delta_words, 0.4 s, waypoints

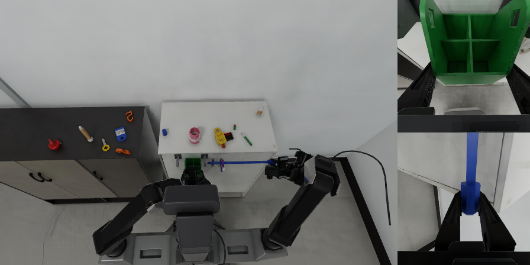R 367 977 422, -32 69 65, -1 -69 73, 22. L -21 1012 381, -1 51 86, 100 0 1, 80. Camera 958, 1 86 52, 100 -1 0

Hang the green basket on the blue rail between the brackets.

R left 3 up 1 tipaway 0 close 22 L left 1 down 3 tipaway 0 close 41
